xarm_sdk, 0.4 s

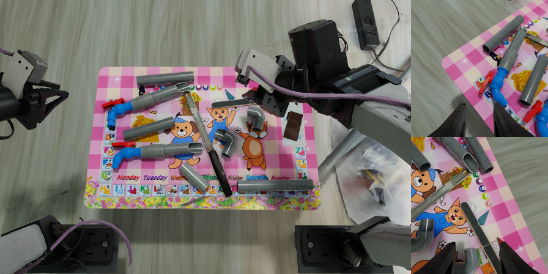R 323 -91 151, 34 54 -77, 92 -37 15, 37. L 305 312 164, 53 -52 -67, -64 -76 9, 23. Camera 55 7 715, 27 0 -96, 0 -100 0
right.set_servo_cartesian([322.8, -91.2, 150.7, 169.1, -38.4, 74.7])
right.set_gripper_position(348)
left.set_servo_cartesian([304.6, 311.6, 164.5, 172.1, -47.6, -34.0])
left.set_gripper_position(218)

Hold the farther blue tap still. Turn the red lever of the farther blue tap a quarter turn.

right.set_servo_cartesian([336.6, -28.1, 138.8, 160.9, -41.1, 95.5])
right.set_gripper_position(337)
left.set_servo_cartesian([311.2, 298.9, 138.9, 173.3, -54.4, -45.1])
left.set_gripper_position(209)
